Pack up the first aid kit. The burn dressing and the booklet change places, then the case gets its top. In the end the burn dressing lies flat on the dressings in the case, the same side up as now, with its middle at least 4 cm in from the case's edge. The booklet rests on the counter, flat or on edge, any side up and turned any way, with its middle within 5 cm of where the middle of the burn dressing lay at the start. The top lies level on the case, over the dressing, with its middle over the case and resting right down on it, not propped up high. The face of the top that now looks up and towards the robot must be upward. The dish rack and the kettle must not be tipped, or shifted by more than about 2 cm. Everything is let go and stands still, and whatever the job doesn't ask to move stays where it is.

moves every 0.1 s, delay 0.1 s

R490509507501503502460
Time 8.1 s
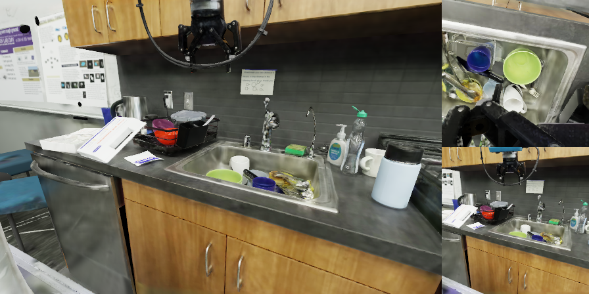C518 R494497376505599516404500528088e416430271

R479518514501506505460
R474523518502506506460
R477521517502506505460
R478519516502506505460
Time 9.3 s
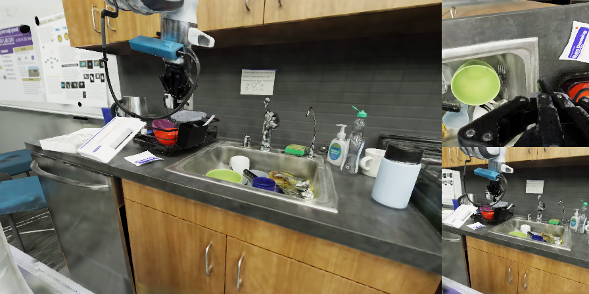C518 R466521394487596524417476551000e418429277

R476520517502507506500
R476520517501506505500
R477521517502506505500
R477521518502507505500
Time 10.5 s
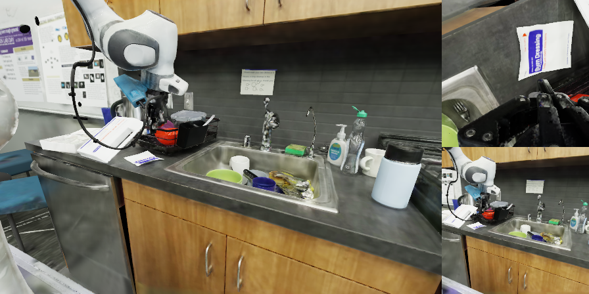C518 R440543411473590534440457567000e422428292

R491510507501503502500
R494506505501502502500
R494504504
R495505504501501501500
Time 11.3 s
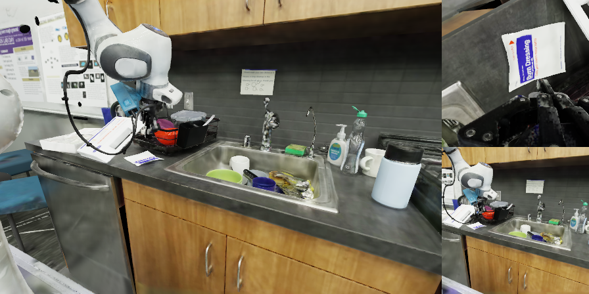C518 R435548415471589537445453569000e422428298

hold
hold
hold
R493509510
R486519518
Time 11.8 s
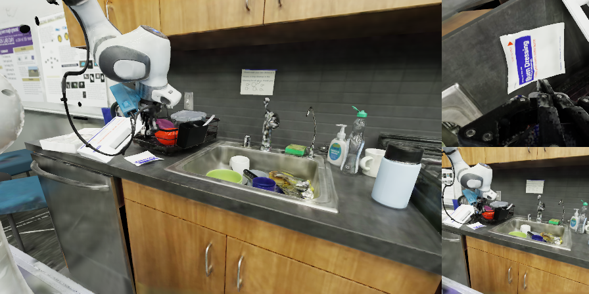C518 R434549416471588537445453569000e422428300

R485521521
R487520520
R487517520
R487518518
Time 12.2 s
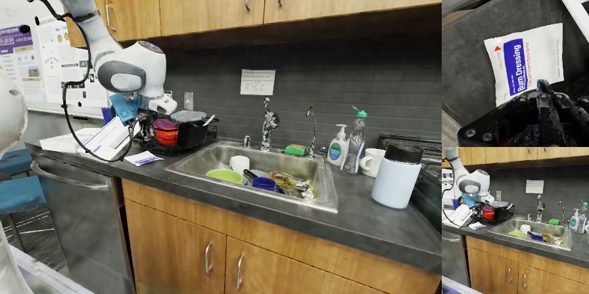C518 R428557423471588537445453570000e422430311

R488520518
R489516516
R489516515
R493513511
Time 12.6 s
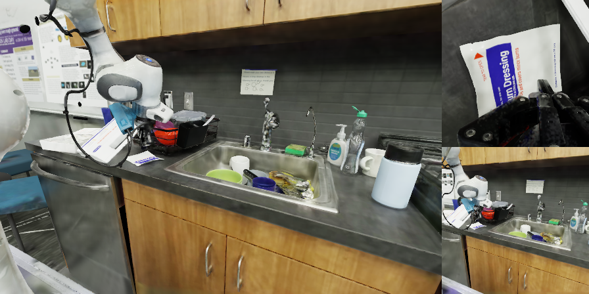C518 R423564429471588537445453570000e421433321

R496510506
R498509504
R498511503
R499507503
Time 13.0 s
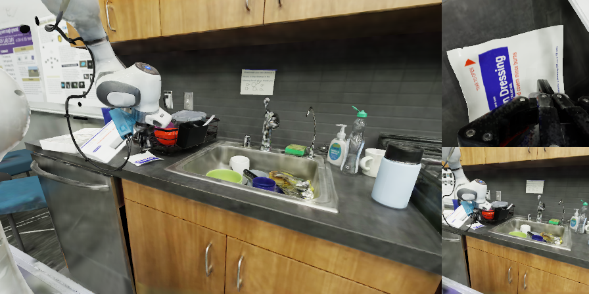C518 R421569431471588537445453570000e420435326

R499504503
R499504502
R499508502
R499509502
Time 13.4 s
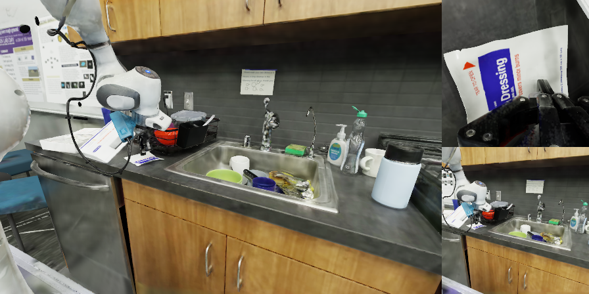C518 R421571432471588537445453570000e420436328

R499507502
R500506501
R500505500
R500504500
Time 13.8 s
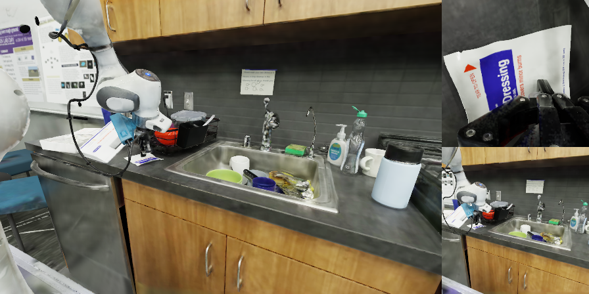C518 R421573433471588538445453569000e420437330

R500504500
R500504500
R500504500
R500504500
R500504500
R500504500
R500504500
R500504500
R500504500
R500504500
R503505492499498501500
R506505485499496501500
R509505477499495500500
R510505474499495499500
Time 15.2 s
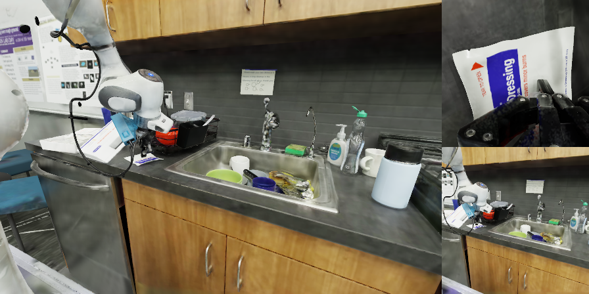C518 R422573430469588537443452567000e420436329

R509506475498496500500
R509506476498496501500
R509506476499495500500
R507506474499495499500
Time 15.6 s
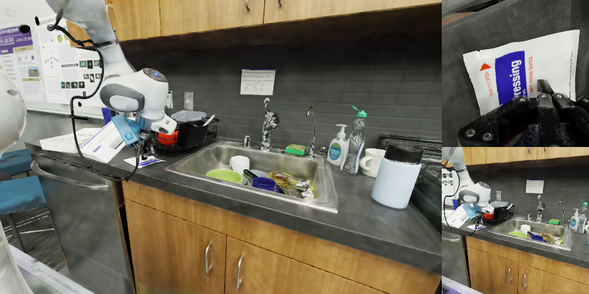C518 R426573423467588535439452563000e422434324

R506506474498496500500
R505506474498496500500
R505506474498495500500
R504506473498496500500
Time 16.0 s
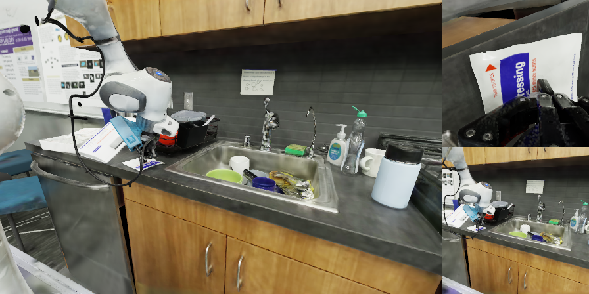C518 R428573415465588533436452560000e423433320

R502506481498497500500
R502506482
R501506483499498499500
R502505480499497500500
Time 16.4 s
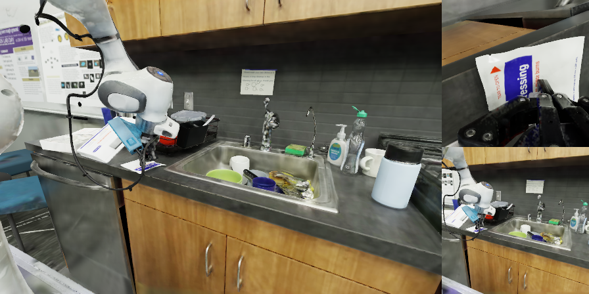C518 R429573409464588532433452557000e423431316

R501506485
R501505489
R501505489498499499500
R501505487498498499500
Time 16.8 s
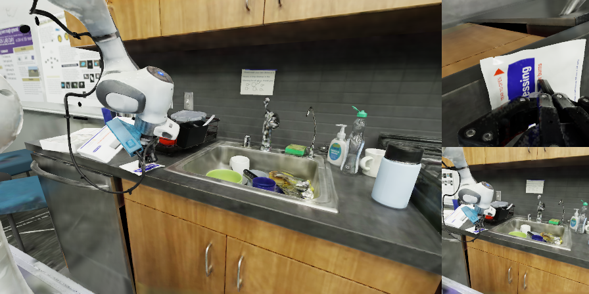C518 R429573406463588531433452556000e423431314

R501505485
R502505486499498500500
R501505488
R501505491
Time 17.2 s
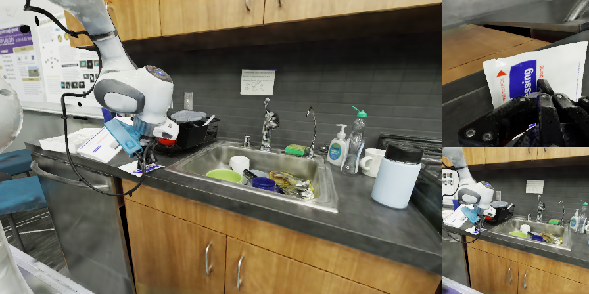C518 R430573403463588530431452555000e423430312

R500505494
R500505494
R500505494
R500504495
R500504495
R500504495
R500504495
R500504495
R500504495
R500504495
R500504495
R500504495
R501489495
R502473496500500501500
R506469489505503506540
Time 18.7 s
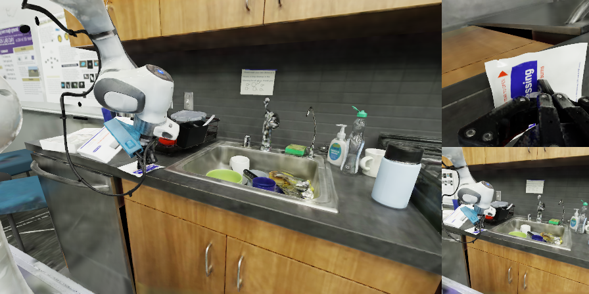C518 R430571402463588530431453555000e423430309

R509478481509506510540
R512494473511506511540
R509494477512505511533
R508493478512506511524
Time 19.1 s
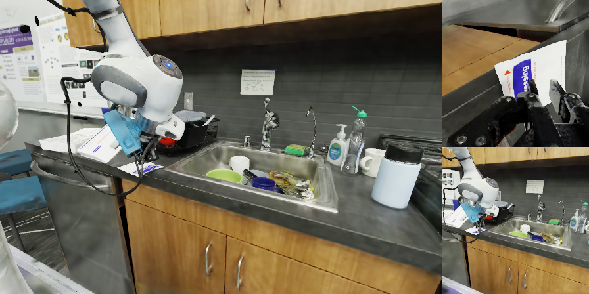C518 R434563394455578543442438553026e424428296

R509495477512506511514
R504497487507503507505
R505497489506503506500
R504496489506503506500
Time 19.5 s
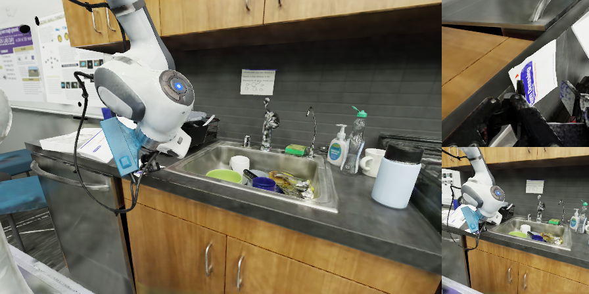C518 R437561387449565557455424547046e426428290

R507496485508504507500
R504497490505502504500
R501498495503501503500
R501498495503501503500
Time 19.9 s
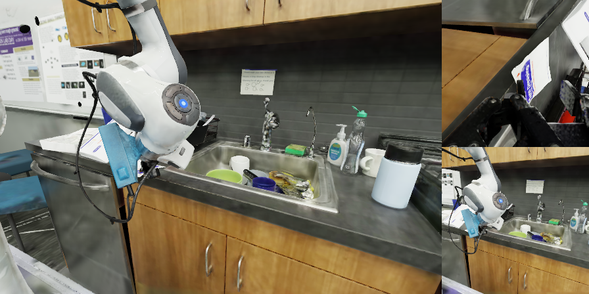C518 R439560382447556564463417542046e427428288

R503498492504502504500
R503499492504502504500
R502500493503501503500
R503500493503501503500
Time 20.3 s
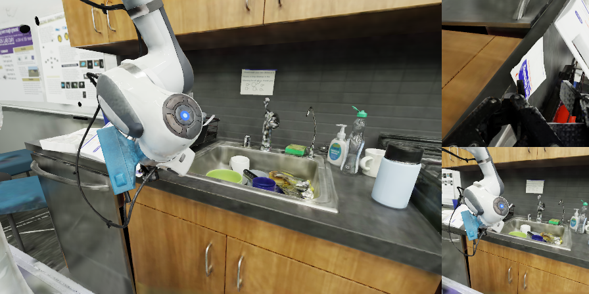C518 R440559380447550568468414539046e428428287

R502499494502501503500
R501499496
hold
hold
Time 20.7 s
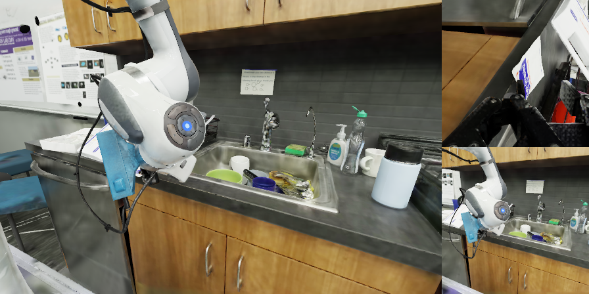C518 R441559378446547570471412538046e429428289

hold
R494511507504500503500
R489523515508500506500
R488531519508500506500
R490525520506499504500
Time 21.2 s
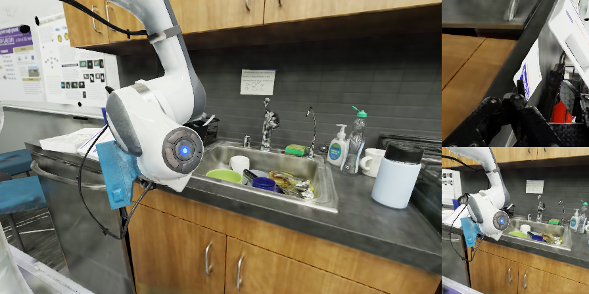C518 R438564381444539573477408531046e433430301

R491511518504500502500
R492508513
R491508513
R490507514
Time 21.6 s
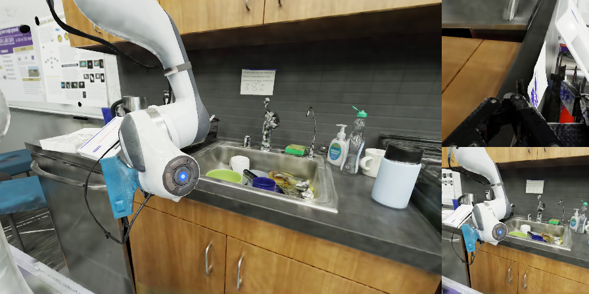C518 R434570387442534574479406527046e437435320

R494506509500500500460
R499502503500501500460
R502500500500501500460
R501500500500500500467
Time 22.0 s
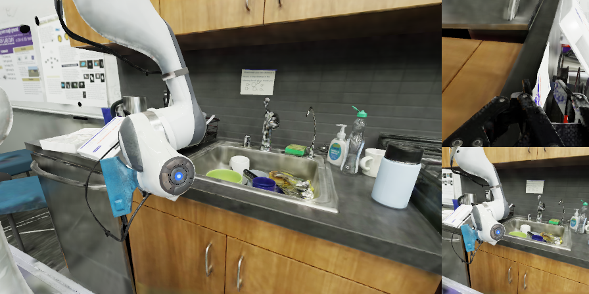C518 R432572390442534574479406527028e436436323

R499500500500500500477
R500500500500500500488
R500500500500500500493
R500500500500500500493
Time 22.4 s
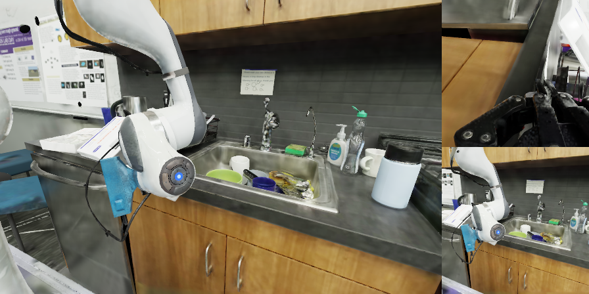C518 R432572390442534574479406527007e436435322

R500500500500500500493
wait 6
R500498500
R500497500
R500491499
R499487499
R499474500
R498467501
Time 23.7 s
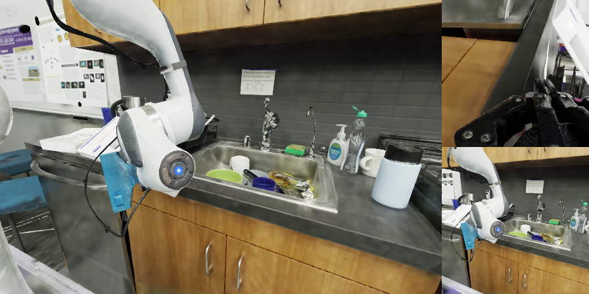C518 R432568391442534574479406527007e435433317

R498477500
R498494499
R498505499
R500501501
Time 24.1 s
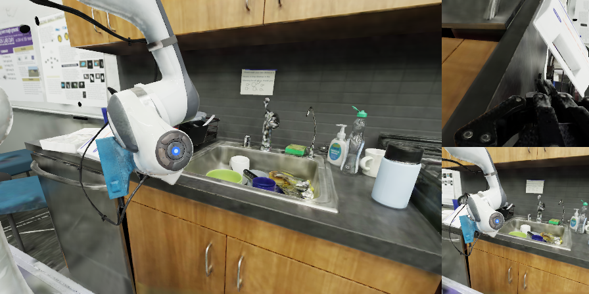C518 R431560391442534574479406527007e432430305

R501499501
hold
hold
R493478502500498500494
R486456503499495499494
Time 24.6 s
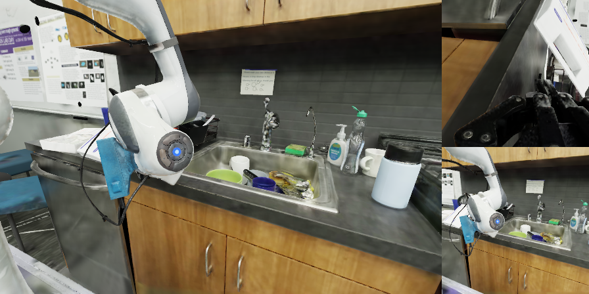C518 R431560391442534574479406527007e431430303

R481442504498493498494
R481447503498493498494
R472460508498493499494
R467465515498493499494
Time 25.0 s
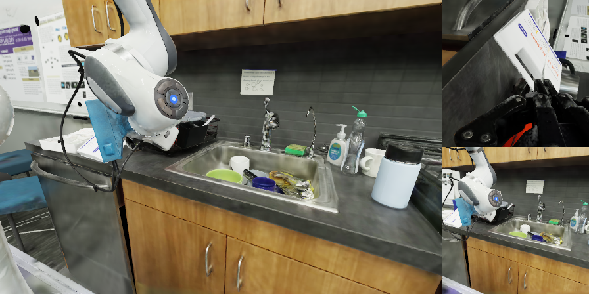C518 R423538393436536568475407526006e425429278

R465478519498494499494
R470489519498496499494
R471496519499496499494
R482497512
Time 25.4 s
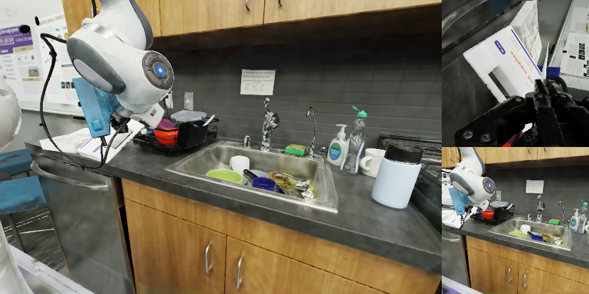C518 R409529400431538561471408525006e423430273

R483498514500498500494
R477500515500498500494
R467500521499497499494
R481501515
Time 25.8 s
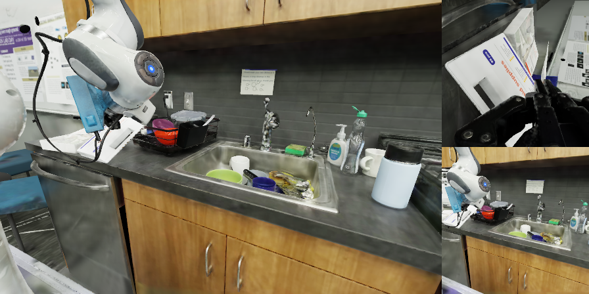C518 R400529406428539558470408524006e423429278

R483499514500498500494
R478499515500497500494
R467500522499496499494
R480501516
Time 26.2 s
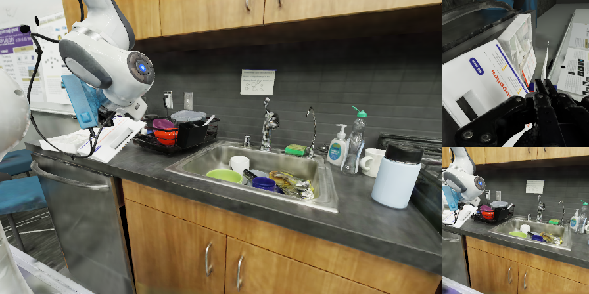C518 R390528412426540554468408524006e423428285

R483499514500499500494
R478499514500498500494
R466500521500496499494
R480502516
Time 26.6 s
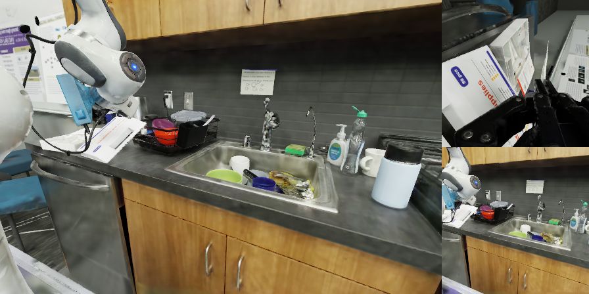C518 R380528418424541551466409523006e421428292

R483500514500499500494
R478499514500498500494
R466500521499496500494
R480503516
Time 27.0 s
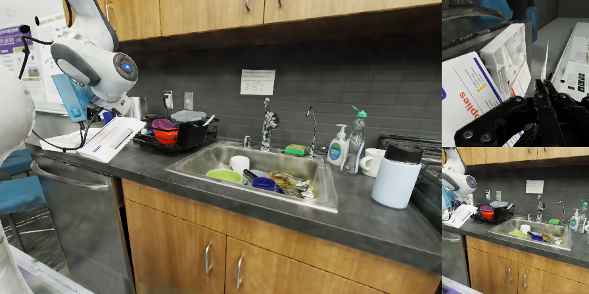C518 R370528424423541548465409522006e419428300

R484503514499499499494
R479503515500499499494
R467505522499498498494
R479507516
